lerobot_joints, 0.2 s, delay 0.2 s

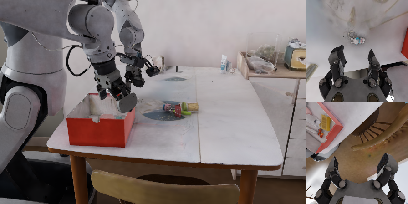R joints 5 -6 -11 -108 -12 -23 61, 373 -366 203, 17 20 -97, 76 -64 0, 119. L joints 15 -45 13 -104 5 36 -57, 319 189 72, 0 1 -100, -41 -91 -1, 67. Camera 562 -1132 512, -11 93 -36, 99 11 0
{"right_j1.pos": 5.3, "right_j2.pos": -6.4, "right_j3.pos": -11.1, "right_j4.pos": -107.6, "right_j5.pos": -12.4, "right_j6.pos": -23.1, "right_j7.pos": 60.7, "right_grip.pos": 99, "left_j1.pos": 15.0, "left_j2.pos": -44.9, "left_j3.pos": 13.2, "left_j4.pos": -103.8, "left_j5.pos": 4.5, "left_j6.pos": 36.3, "left_j7.pos": -57.2, "left_grip.pos": 55}

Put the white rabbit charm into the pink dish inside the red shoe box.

{"right_j1.pos": 5.3, "right_j2.pos": -6.4, "right_j3.pos": -11.1, "right_j4.pos": -107.6, "right_j5.pos": -12.4, "right_j6.pos": -23.1, "right_j7.pos": 60.7, "right_grip.pos": 100, "left_j1.pos": 17.7, "left_j2.pos": -46.9, "left_j3.pos": 13.5, "left_j4.pos": -100.0, "left_j5.pos": 4.9, "left_j6.pos": 35.0, "left_j7.pos": -54.7, "left_grip.pos": 56}
